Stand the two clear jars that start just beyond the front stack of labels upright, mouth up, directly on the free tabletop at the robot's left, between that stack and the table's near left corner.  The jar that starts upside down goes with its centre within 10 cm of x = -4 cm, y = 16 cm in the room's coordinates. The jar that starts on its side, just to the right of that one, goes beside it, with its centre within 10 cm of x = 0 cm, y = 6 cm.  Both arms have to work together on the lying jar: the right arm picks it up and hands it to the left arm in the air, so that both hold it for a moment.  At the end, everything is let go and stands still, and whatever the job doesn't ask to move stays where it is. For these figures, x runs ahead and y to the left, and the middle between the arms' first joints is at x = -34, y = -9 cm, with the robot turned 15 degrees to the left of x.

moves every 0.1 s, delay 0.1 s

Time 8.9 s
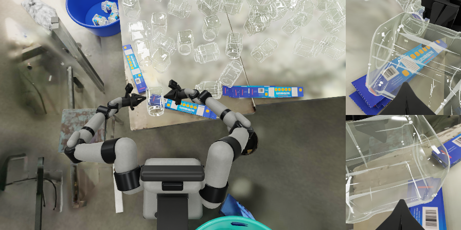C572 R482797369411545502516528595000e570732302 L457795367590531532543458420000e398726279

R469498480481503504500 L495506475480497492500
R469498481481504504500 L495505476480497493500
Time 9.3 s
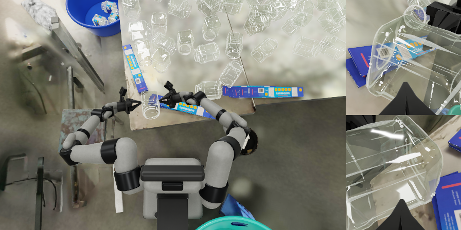C572 R476800364410544499523549584000e568734303 L451798361589533532546439435000e396722277

R473497484482505504500 L498503482481496493500
R473498484482505504500 L498503484481495494500
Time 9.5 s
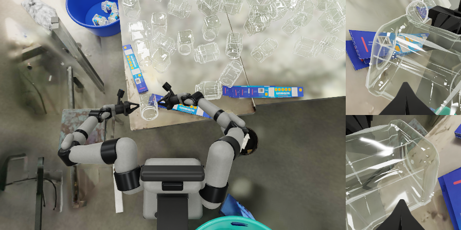C572 R473801361410544498528559576000e566735303 L448799357588535531546429447000e396721276

R474499484481505503500 L498504486481494495500
R475499484481505503500 L498504487481494496500
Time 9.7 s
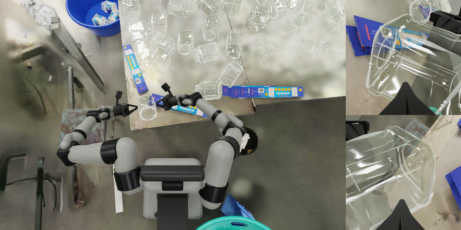C572 R469803359410544498533570563000e564738303 L445801354588537531547421462000e395719276

R476498485481506503500 L498503488481494496500
R477499486481506502500 L499503489481494496500
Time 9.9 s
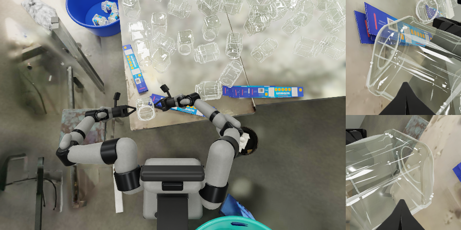C572 R467804357410543498536578552000e561740303 L443802352586540531548416475000e395718276

R478500486482506502500 L500504490481493496500
R480501486482506502500 L502504492481492497500
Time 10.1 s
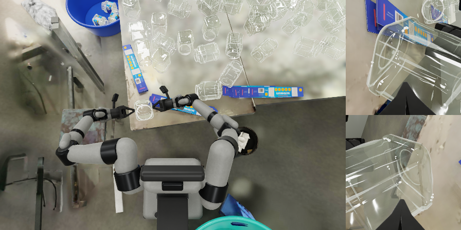C572 R464805355410544497539583539000e559742303 L440804350585543530548413489000e395718277

R482502487481507502500 L505504492482493497500
R483502488482507501500 L506505492482493497500
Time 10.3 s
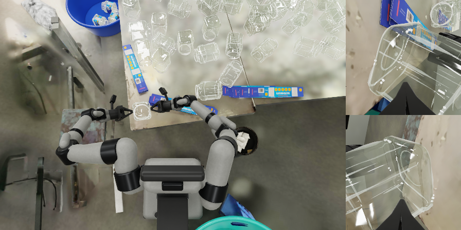C572 R462807353410544497542587526000e557744302 L438805349582548530549413504000e395717277

R483501489483507501500 L506505493482492497500
R484502490483507502500 L507505494482492497500
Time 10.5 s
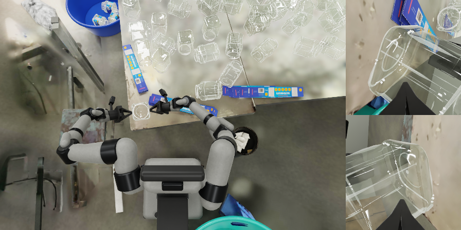C572 R461808352411545498544589512000e555746302 L436807348580552530549415518000e396718278

R485504489482507502500 L508506494482492498500
R485505489483507501500 L509507494483492498500
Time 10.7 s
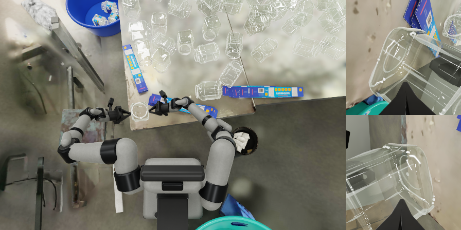C572 R460810351411545499545589498000e553748301 L435809347577556529548418532000e396718279

R487500492490504502500 L511503496490496497500
R489499496497501503500 L513503498497500496500
